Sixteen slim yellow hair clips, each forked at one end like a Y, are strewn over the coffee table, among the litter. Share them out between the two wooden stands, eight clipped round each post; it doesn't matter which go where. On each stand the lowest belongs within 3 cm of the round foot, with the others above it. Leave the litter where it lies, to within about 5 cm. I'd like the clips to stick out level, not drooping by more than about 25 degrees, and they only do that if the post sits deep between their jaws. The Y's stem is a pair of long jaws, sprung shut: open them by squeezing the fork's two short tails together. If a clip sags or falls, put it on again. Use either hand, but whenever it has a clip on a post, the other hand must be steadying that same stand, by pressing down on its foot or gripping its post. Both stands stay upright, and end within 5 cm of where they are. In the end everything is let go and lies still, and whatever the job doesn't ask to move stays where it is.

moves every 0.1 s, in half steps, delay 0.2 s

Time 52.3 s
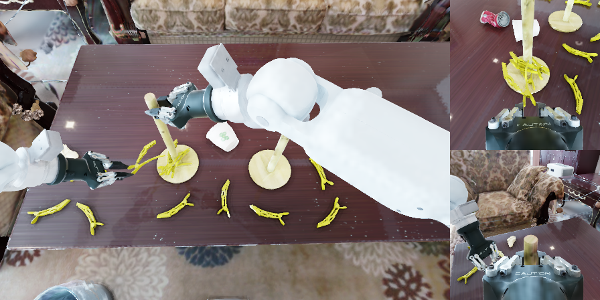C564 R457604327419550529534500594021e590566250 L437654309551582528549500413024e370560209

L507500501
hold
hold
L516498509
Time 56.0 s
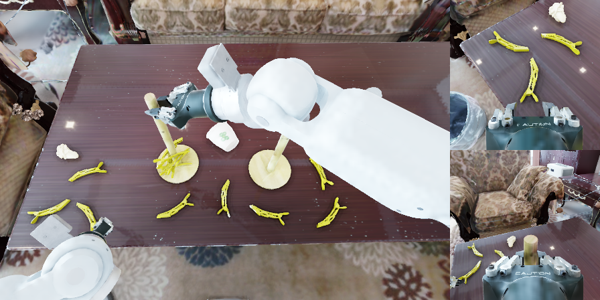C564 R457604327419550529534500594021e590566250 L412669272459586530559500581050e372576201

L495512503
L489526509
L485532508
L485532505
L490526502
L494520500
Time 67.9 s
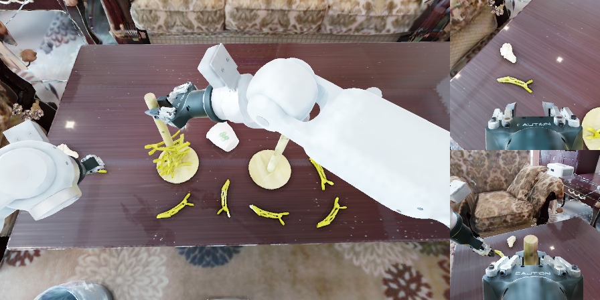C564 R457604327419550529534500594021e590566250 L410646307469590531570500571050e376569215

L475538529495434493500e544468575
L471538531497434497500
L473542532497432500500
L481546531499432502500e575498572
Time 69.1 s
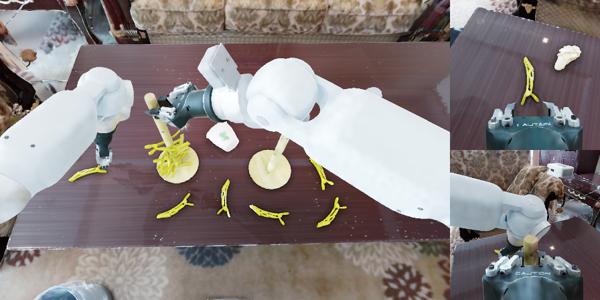C564 R457604327419550529534500594021e590566250 L404669322461591484463500593050e416573250

hold
hold
L496514499
L493528502
L493536496
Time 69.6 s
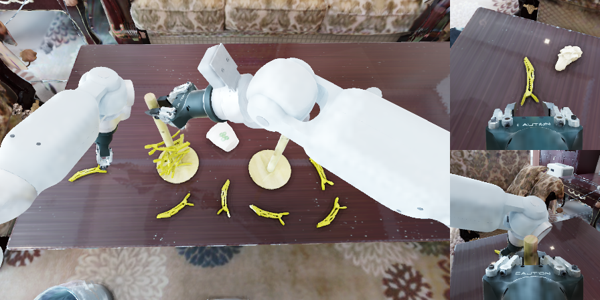C564 R457604327419550529534500594021e590566250 L404669322461590484462500592050e418574250

L490532494e508530491
L488524495e503526490
L498520493
L500508500503500500463
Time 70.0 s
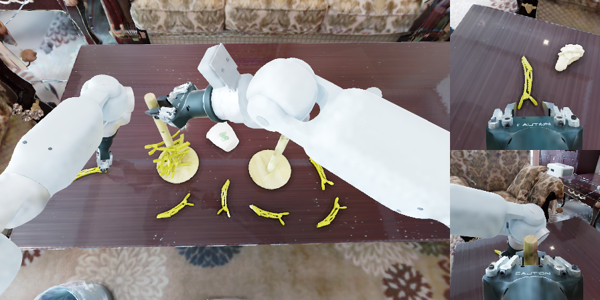C564 R457604327419550529534500594021e590566250 L401675322460590483462500592050e421577250

L500502500502500501463
L502490494501504498474
L506478490500510497491
L518462470502528494492
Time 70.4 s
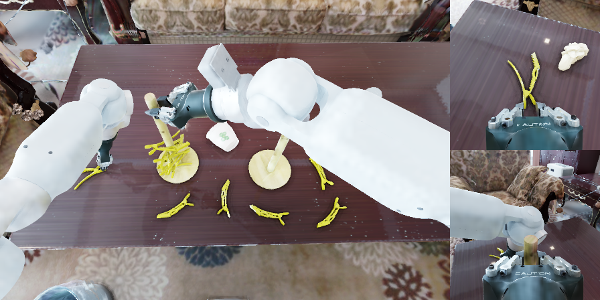C564 R457604327419550529534500594021e590566250 L402676321461591484462500592022e418578248

L536452455503542490492
L559448440502556489490
L576448433501560490490
L584446433501562493490
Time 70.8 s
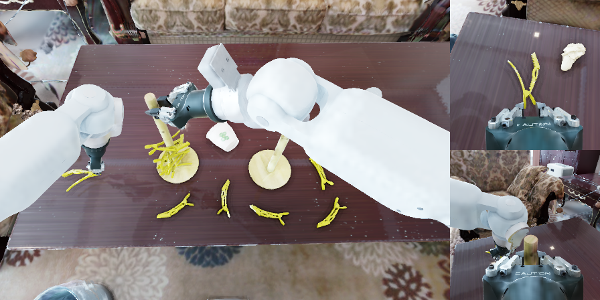C564 R457604327419550529534500594021e590566250 L404668314463593492480500598022e400575239

L583448431501562493490
L586448437500560494490
L588448438500558497490
L592448445500560500490
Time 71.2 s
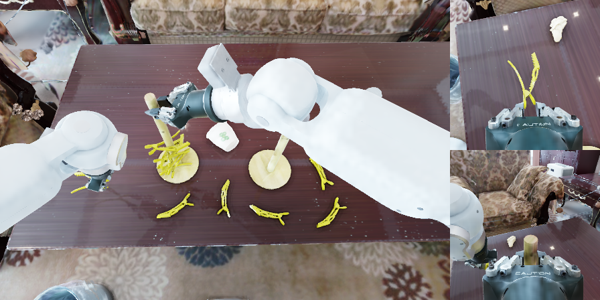C564 R457604327419550529534500594021e590566250 L419658301468594507523500597022e385567230

L589452445500560500490
L592454455502560501490
L592454460503560503490
L597456473506560502490
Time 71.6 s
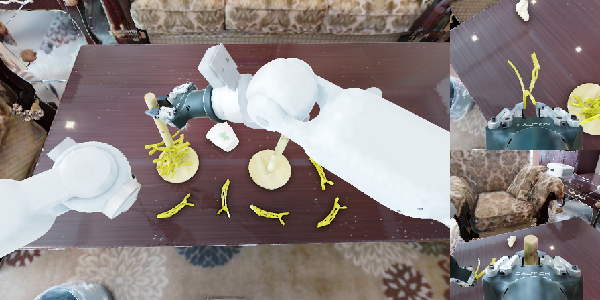C564 R457604327419550529534500594021e590566250 L438646289475594521565500576022e382560228

L598460481506560502490e519458530
L594466501507560504490e525454535
L587470519509562505490
L566486546507552504490
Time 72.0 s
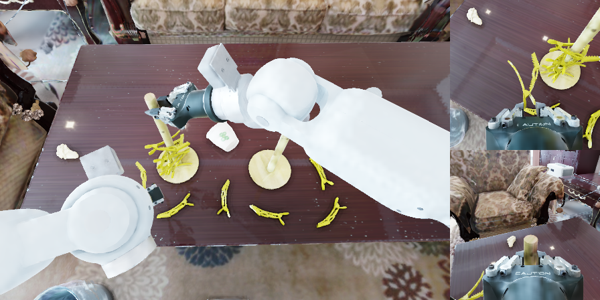C564 R457604327419550529534500594021e590566250 L456638286484593533589500546022e384554232

L549494569507542501490
L517500563504522501490e512478513
L498502546503508500490e508476509
L496502523
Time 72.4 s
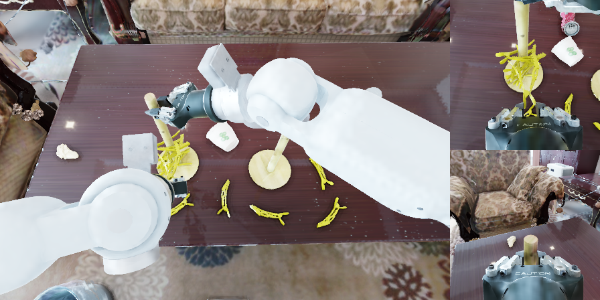C564 R457604327419550529534500594021e590566250 L469635297496591542599500511022e388550236

L495502506
hold
hold
L496500520
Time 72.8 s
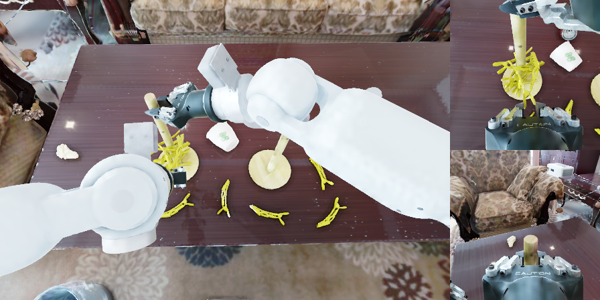C564 R457604327419550529534500594021e590566250 L468636300496591542600499510022e389548237

L490500539
L484498549
L485498548
L490498539
L494498529
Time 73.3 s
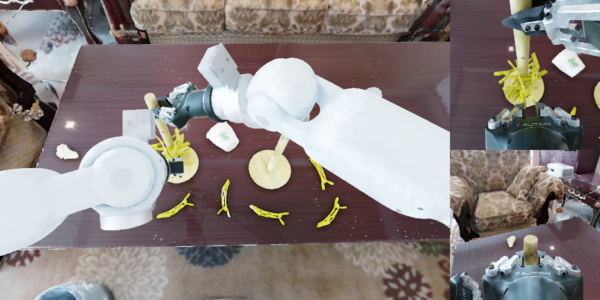C564 R457604327419550529534500594021e590566250 L466636307497591542600500509022e389547238

L498498514502500501529
L500498506502500501529
L501492493500504500521
L499486486498508499506
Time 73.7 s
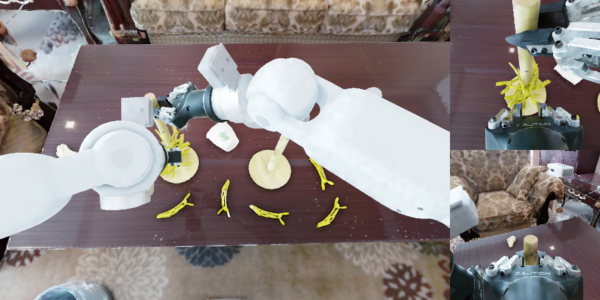C564 R457604327419550529534500594021e590566250 L465636312496591542600500510036e390547238

L496502468497526500500
L494520455494542500500e460492460
L486546443492550501495
L484558444492556501495
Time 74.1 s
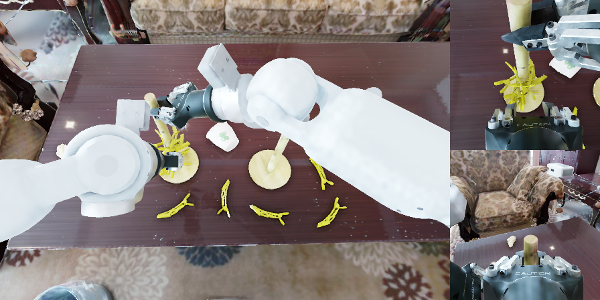C564 R457604327419550529534500594021e590566250 L464635308502591541600500496049e386546235

L484570442489558504491
L484570444490558505493e489476485
L483568449489556506490e508444509
L475570449489558509493
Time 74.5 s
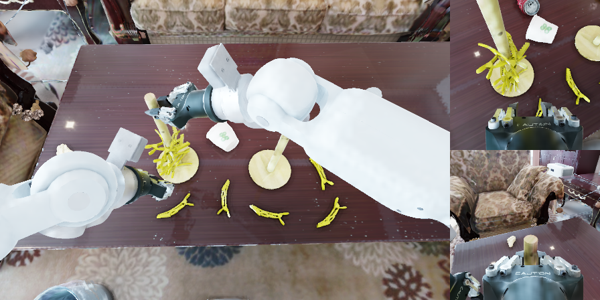C564 R457604327419550529534500594021e590566250 L463647297517593532589499454042e379546227

L481566457492552509495
L482560463492546509500e526476528
L494544479496530505500e532472533
L494534495499514504500
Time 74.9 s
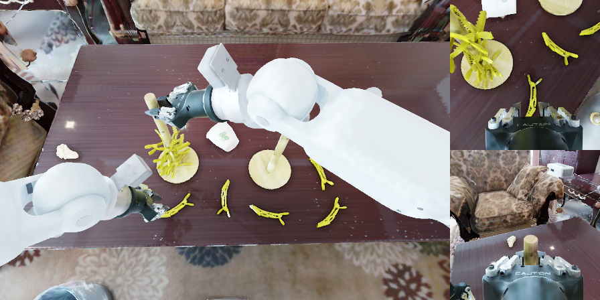C564 R457604327419550529534500594021e590566250 L460662286523596516560499420033e382539230

L498520496500506503500
L501506498
Le505492504
Le505492504
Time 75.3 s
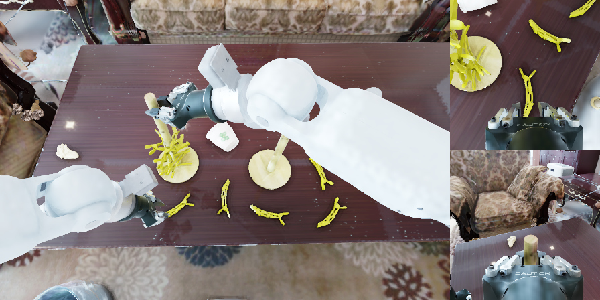C564 R457604327419550529534500594021e590566250 L459666285521597514555500416033e386537233

hold
hold
hold
L506518502
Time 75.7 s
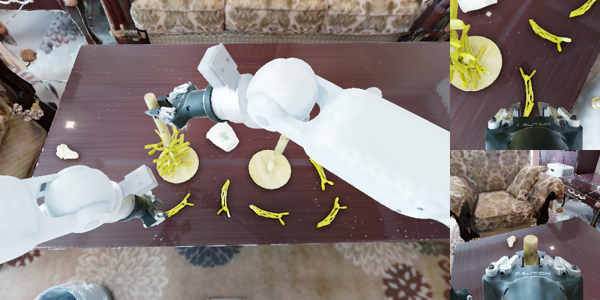C564 R457604327419550529534500594021e590566250 L459666285522597515555500416033e387537235

L512538505
L512546505e537504534
L511542509e541498538
L503532508
L499524504499498502500
